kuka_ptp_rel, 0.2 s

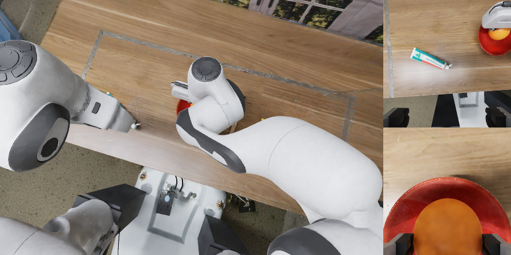R joints -9 36 37 -118 -36 142 97, 507 30 86, -2 -1 -100, 1 -100 1, 63. L joints -1 -38 0 -158 -1 119 46, 328 246 313, -3 -2 -100, -1 -100 2, 78. Camera 291 -10 865, 16 5 -99, 34 -94 0

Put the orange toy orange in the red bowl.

R: PTP_REL {A1 0.22, A2 0.31, A3 -0.30, A4 0.10, A5 -0.22, A6 0.25, A7 0.12}
R: GRIP(57.7)
